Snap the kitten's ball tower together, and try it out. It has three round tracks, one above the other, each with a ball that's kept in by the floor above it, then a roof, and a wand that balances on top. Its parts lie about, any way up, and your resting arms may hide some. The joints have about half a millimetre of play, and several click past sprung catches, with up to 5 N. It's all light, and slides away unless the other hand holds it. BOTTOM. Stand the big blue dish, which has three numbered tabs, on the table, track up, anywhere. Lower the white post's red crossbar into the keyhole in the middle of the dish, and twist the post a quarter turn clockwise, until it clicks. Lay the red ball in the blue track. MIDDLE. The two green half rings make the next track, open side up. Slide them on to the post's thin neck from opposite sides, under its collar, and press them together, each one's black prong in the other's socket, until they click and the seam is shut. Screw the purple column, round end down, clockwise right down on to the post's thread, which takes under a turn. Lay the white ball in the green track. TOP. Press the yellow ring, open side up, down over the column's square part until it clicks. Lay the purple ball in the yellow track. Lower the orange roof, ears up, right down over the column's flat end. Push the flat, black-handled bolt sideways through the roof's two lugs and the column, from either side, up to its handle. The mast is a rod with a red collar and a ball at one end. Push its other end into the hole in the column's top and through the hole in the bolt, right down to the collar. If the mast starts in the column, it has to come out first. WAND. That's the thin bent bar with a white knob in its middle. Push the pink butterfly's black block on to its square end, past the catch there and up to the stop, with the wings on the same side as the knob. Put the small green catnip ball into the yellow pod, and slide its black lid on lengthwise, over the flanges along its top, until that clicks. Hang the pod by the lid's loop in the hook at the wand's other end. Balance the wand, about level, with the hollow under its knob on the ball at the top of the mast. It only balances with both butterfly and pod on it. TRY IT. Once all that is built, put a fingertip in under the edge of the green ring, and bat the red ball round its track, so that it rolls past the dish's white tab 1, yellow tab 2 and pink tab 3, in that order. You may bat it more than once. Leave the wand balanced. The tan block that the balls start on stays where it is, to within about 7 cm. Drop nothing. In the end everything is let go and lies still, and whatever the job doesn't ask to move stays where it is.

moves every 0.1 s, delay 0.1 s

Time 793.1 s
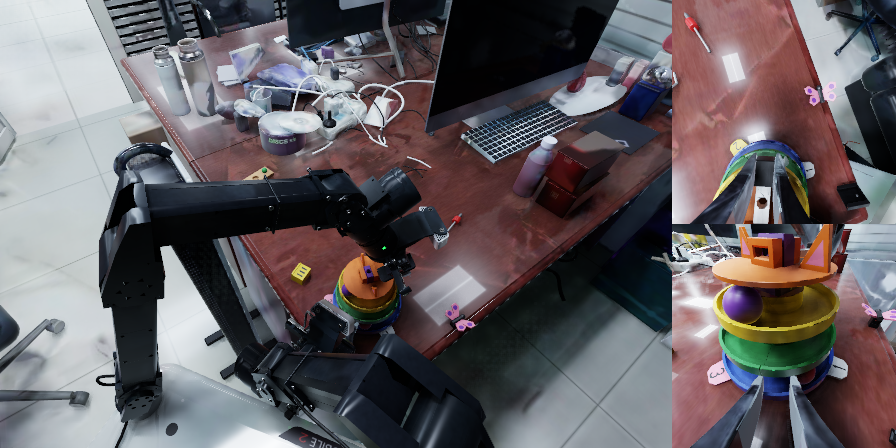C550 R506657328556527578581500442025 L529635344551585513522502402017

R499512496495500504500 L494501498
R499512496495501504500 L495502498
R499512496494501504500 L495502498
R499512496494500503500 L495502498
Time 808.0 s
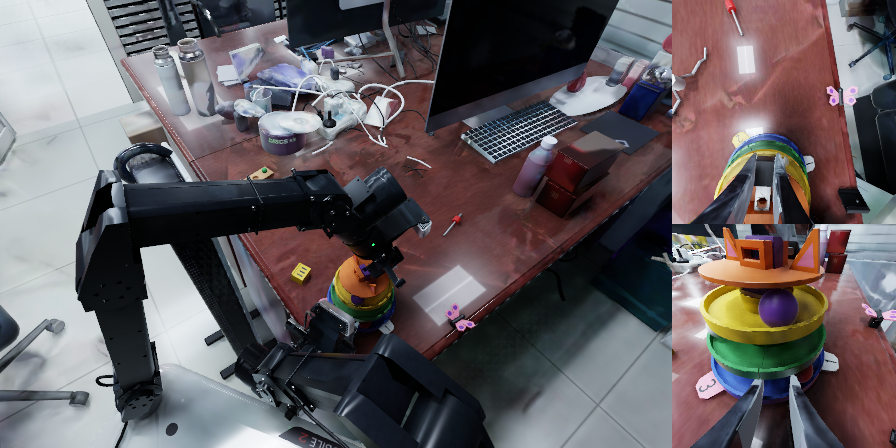C550 R506657328556527578581500441025 L524635347548585521540500408018

R499512496495500503500
R499512496495500503500
R499512497495500503500
R499512497495500503500
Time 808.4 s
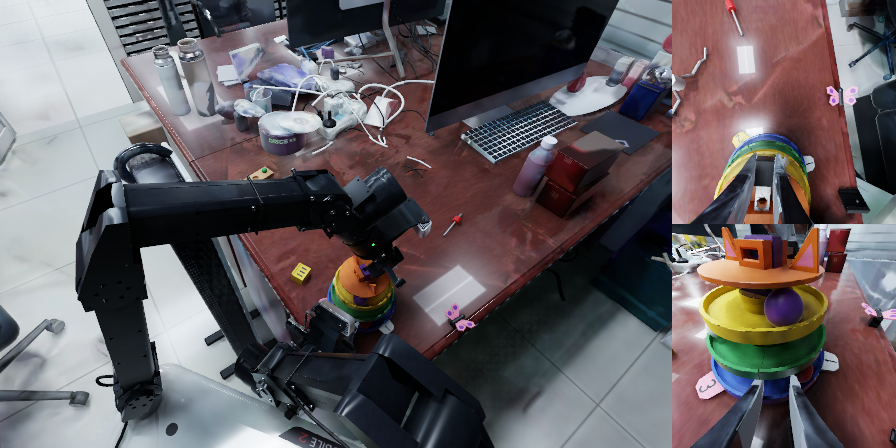C550 R506657328556526578581500441025 L524635347548585521540500408018

R499512497495500503500
R499512496495500504500
R499512496494501504500 L500500500500499502490
R499512497494501504500 L500501500500499503490
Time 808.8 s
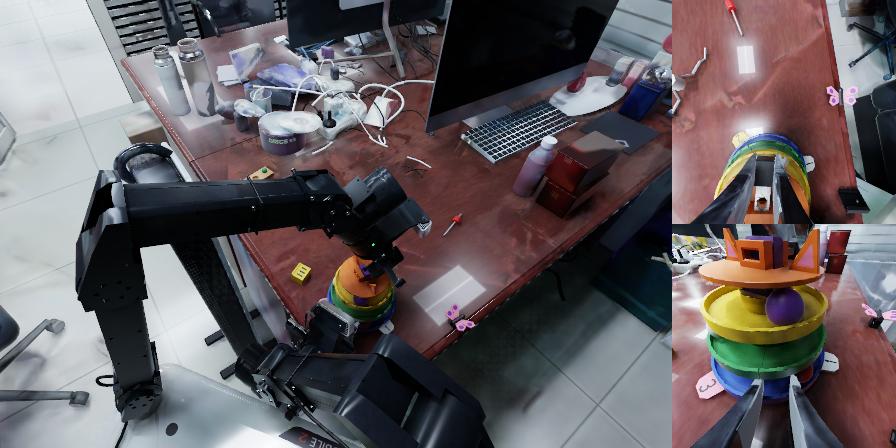C550 R506657328556526578581500442025 L524635347547586521540500408018

R500512496494501504500 L498501500
R499512497495500503500 L495501500
R499512497495500503500 L495500500
R499512497495500503500 L494500499
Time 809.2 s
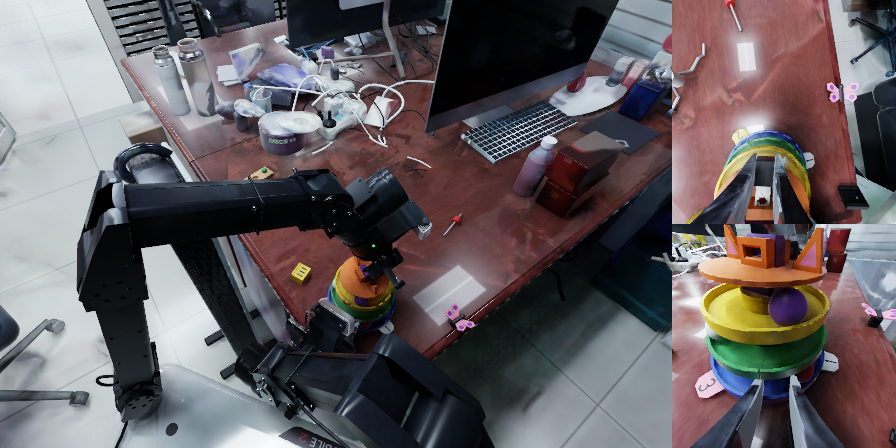C550 R506657328556527578581500442025 L523635346546586521540501408018

R499511497495501504500 L493501498
R499512497495501504500 L493501498
R500512496495501504500 L493501498
R500512497495500503500 L491501497
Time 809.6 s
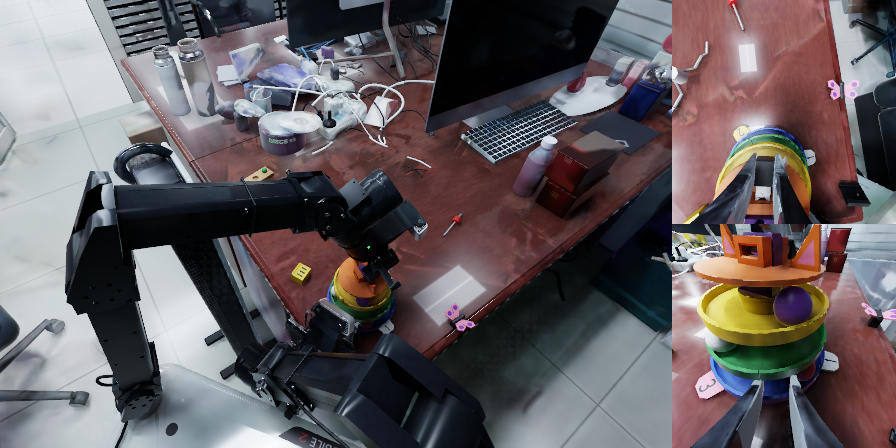C550 R506657328556527578581500441025 L521635346547586522541502409018

R500512497495500503500 L491502497
R499512497495500504500 L490503496498500503490
R499512497495501504500 L489503494498500503490
R499512497495501504500 L488504494498500503490
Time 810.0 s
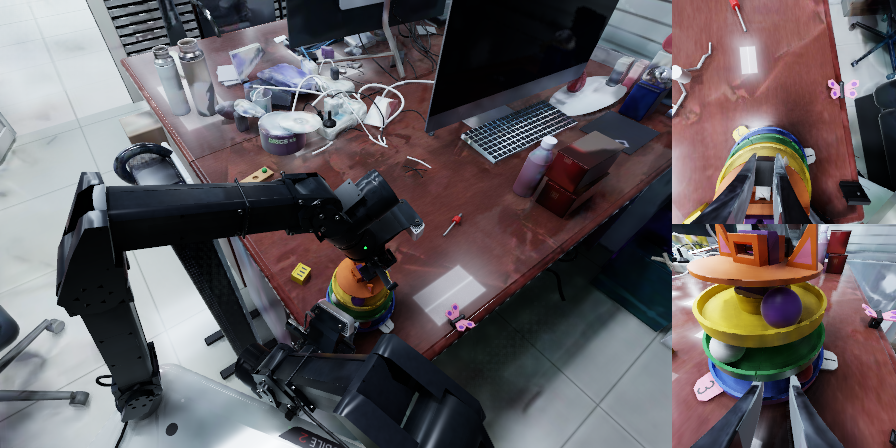C550 R506657328556526579581500442025 L520634346548585523541502409018

R500512496494501504500 L490504495498500503490
R500512496495501503500 L493505496498500503490
R500512496495501503500 L493505496498500503490
R500512497495500503500 L493505496498500503490
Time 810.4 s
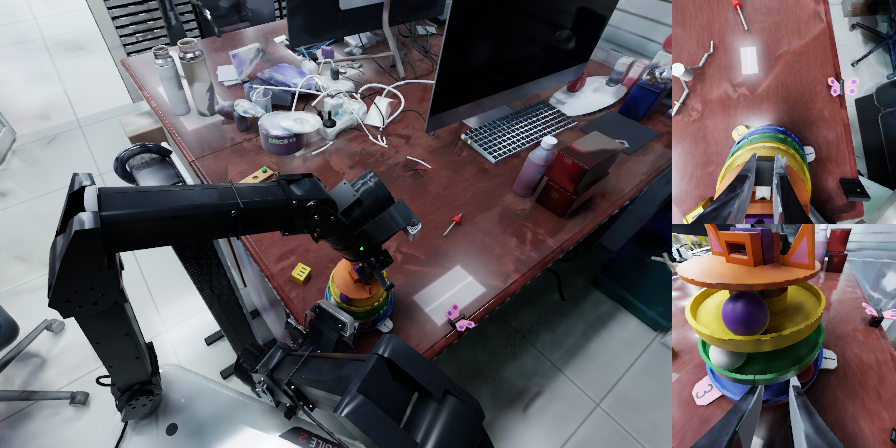C550 R506657328556526578581501441025 L519634345548585523541502409018

R500512497494500503500 L494506496497500504490
R500512497494501503500 L494505496497500504490
R500512496494501504500 L494505496497501503490
R501512496495501504500 L494505496498501503490
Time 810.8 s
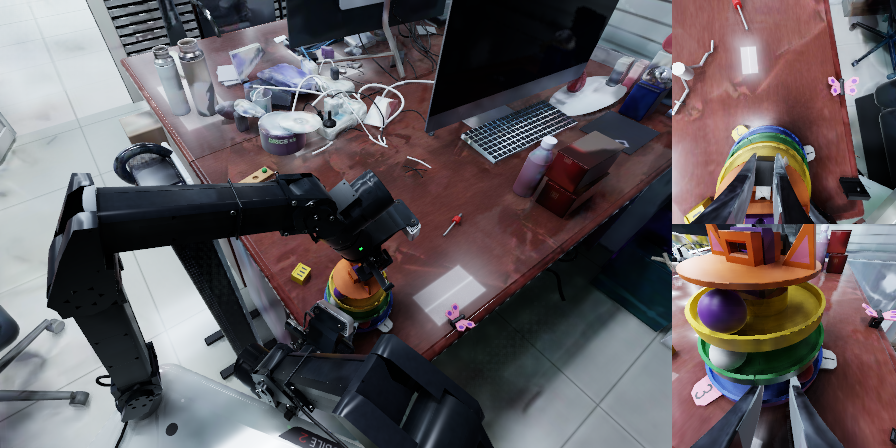C550 R506657328556527578581500442025 L519634345547585523541502409018

R501512497495501504500 L495505496498500503490
R501512497495501504500 L495505496498500503490
R500512496494501504500 L495505496498500503490
R500512496494501504500 L495505496498501503490
R501512497494501503500 L495505496498500503490
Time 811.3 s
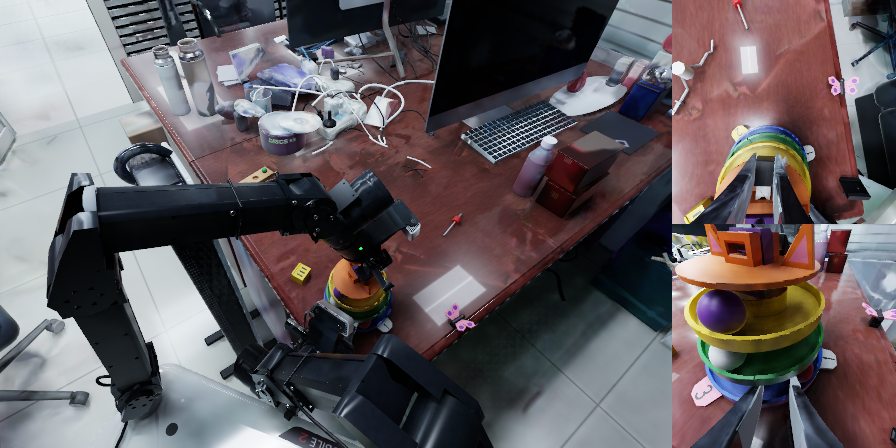C550 R506657328556526578581501442025 L519634345547585523541502409018

R501512497495501503500 L495505496498500503490
R500512496495500503500 L495505496498500503490
R500512496495500503500 L495505496498501503490
R501512497494501503500 L495505496498501503490
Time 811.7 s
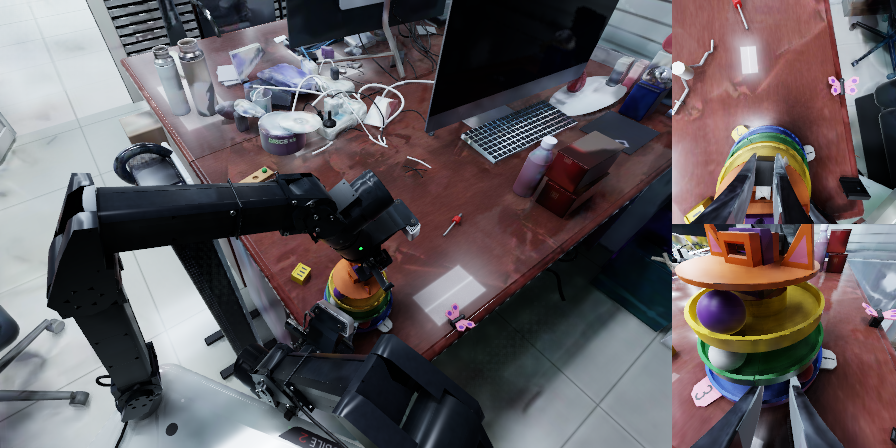C550 R506657328556526579581501442025 L519634345547585523541502409018

R501512497494501504500 L495505496498501503490
R501512496494501504500 L495505496498500503490
R500512497494501504500 L495505496498500503490
R500512496494501504500 L496505497498500502490
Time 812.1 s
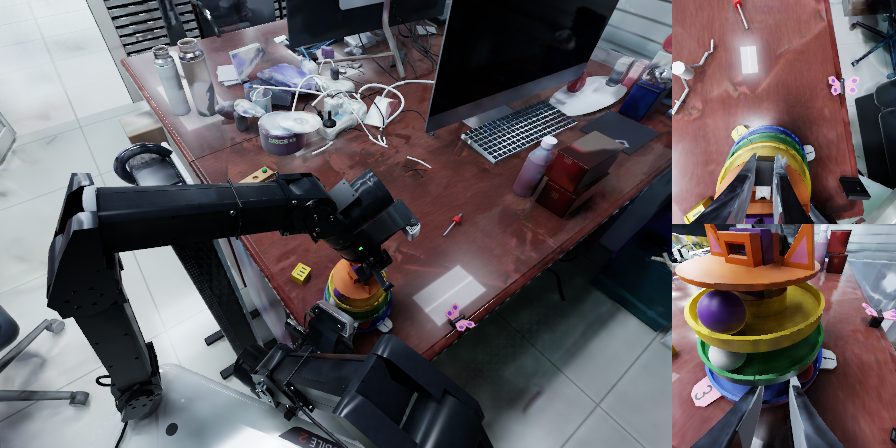C550 R506657328556526579581500442025 L519634345547585523541502409018

R500512496494501504500 L496505497498501502490
R501512497494501504500 L496504497498501502490
R501512497494501503500 L496505496498500503490
R500512496495500503500 L496505496498500503490
R500512496495500503500 L494502497499500501490
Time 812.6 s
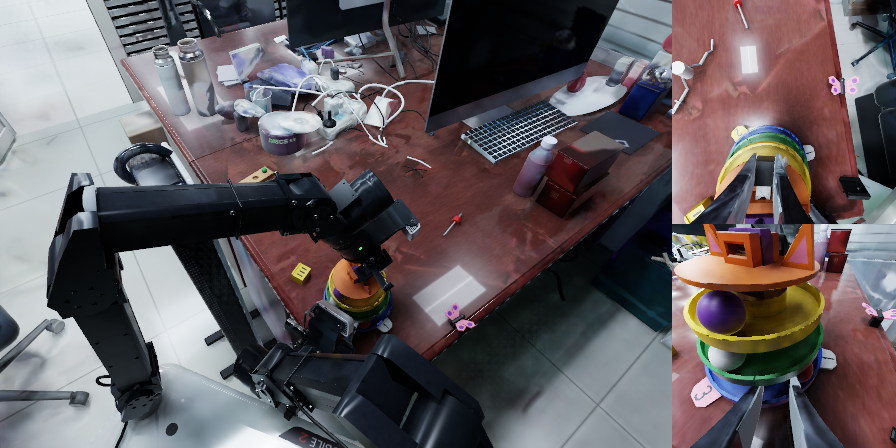C550 R506657328556526579581501442025 L518634345547585523541502409018

R501512497494501503500 L493500497500500500490
R501512497494501504500 L491501495
R500512496494501504500 L490502495
R501512497494501503500 L491503495
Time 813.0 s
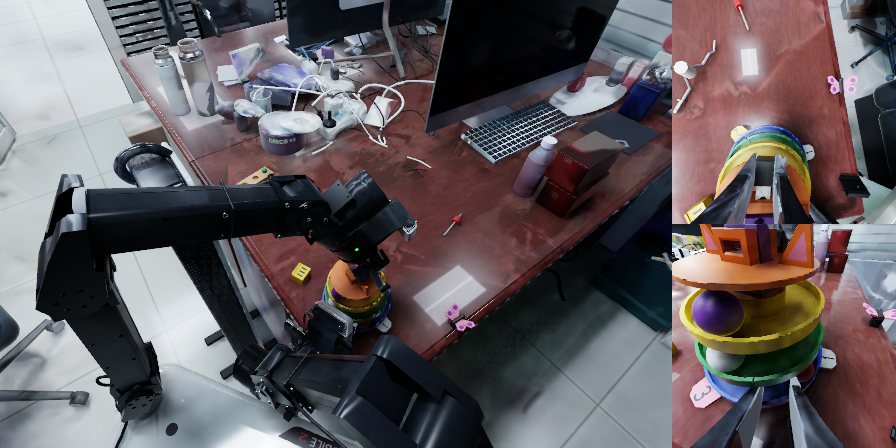C550 R505657328556526579582501442025 L517633344549584524541502409018

R501512497494501503500 L490504495499500503490
R502512497494501503500 L489504495499500503490
R502512497494501503500 L489505495498500503490
R502512497494501503500 L490506496498500503490
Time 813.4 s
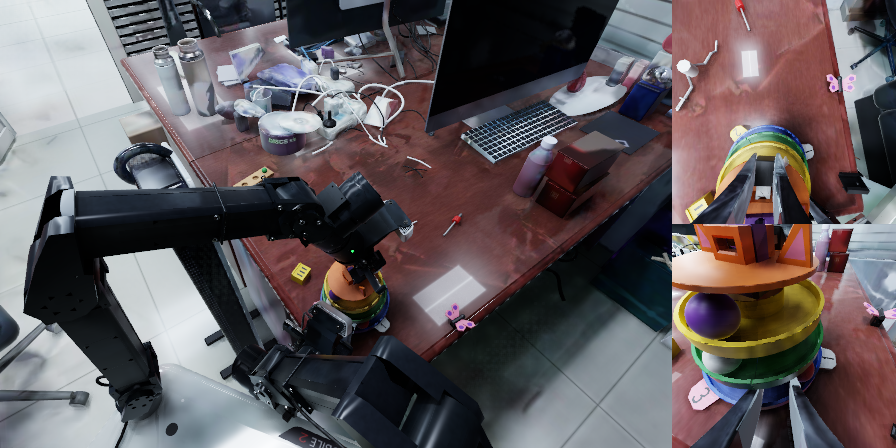C550 R505657327555526579582501442025 L516633344550583525541502409017

R503512497494501503500 L491506496498500504490
R503512497494501503500 L491507496498500504490
R503512497494501503500 L491507497498500504490
R503512497494501503500 L492507497498500504490
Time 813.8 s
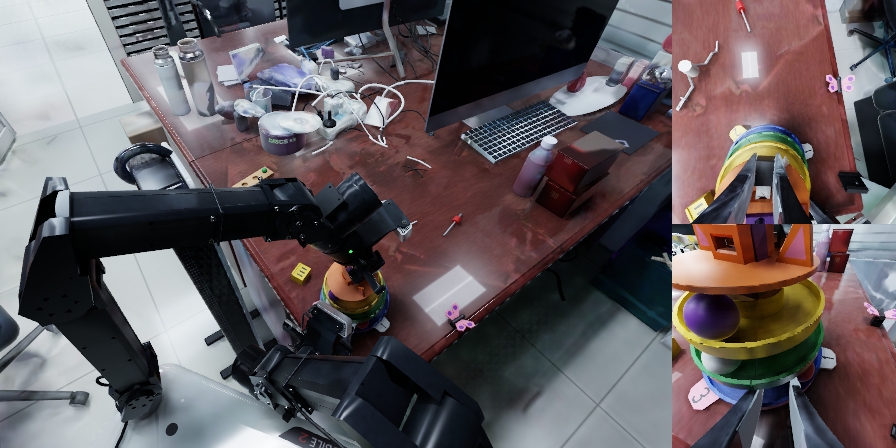C550 R505657327555526579582501443024 L516632344550583525542502409017

R503512497494501503500 L492507497497500504490
R503512497494501503500 L492507496497500504490
R503512497494501503500 L492507496498500504490
R503512497494502503500 L496505498498500503490
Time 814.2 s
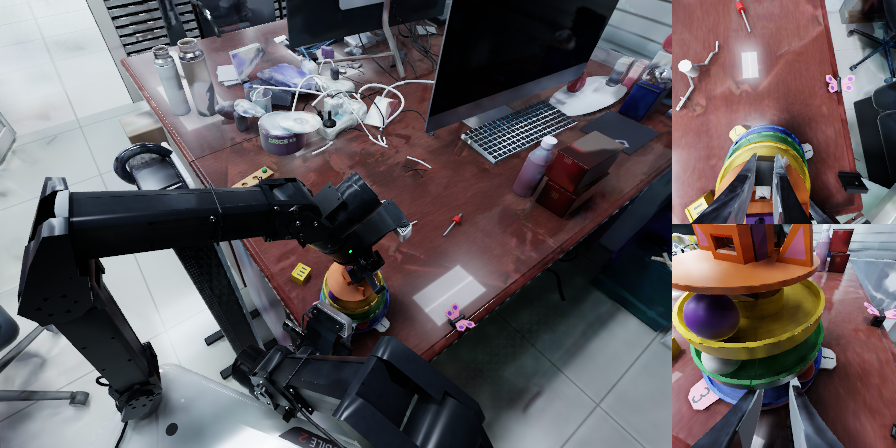C550 R505657327555526579582501443024 L516632344550583525542502409017

R503512497494502503500 L499503500
R503512497495501503500 L501502500499500502490
R503512497495501502500 L503501501500500500490
R503512497495501502500 L503499502
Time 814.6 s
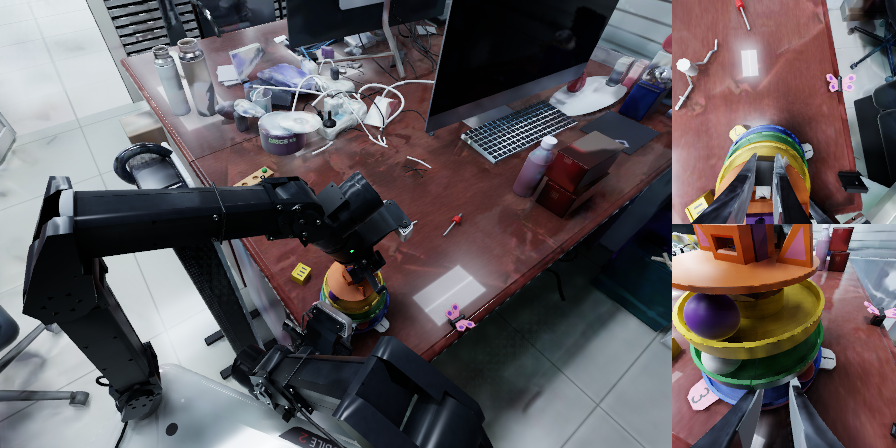C550 R505657327555527579582501443024 L516633344549583525542502409017

R503512497494501503500 L506499503
R503512497494501503500 L508500504
R503512497494501502500 L507499503
R503512497494501502500 L506498502
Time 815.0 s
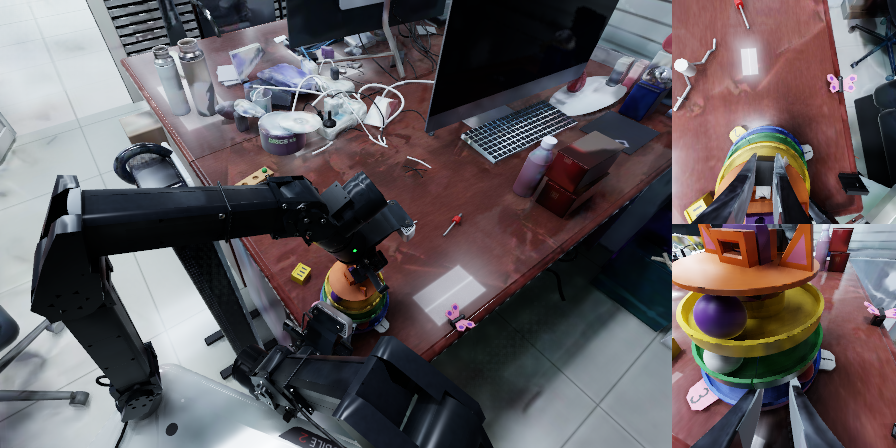C550 R505657328555527579582501443024 L517633344548584524542502409017

R502512497494501502500 L505497502
R502512497494501502500 L504497502
R502512497494501503500 L504497502
R502511497495501503500 L504497502
